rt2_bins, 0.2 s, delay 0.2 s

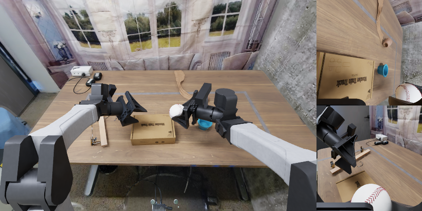R 442 -53 184, 49 84 -21, 86 -51 -1, 69. L 455 114 150, 49 -68 -55, 12 -57 81, 74. Camera 38 18 670, 68 2 -73, 1 -100 -2

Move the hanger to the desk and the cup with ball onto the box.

0 128 128 128 128 128 128 52 121 111 132 109 128 123 2
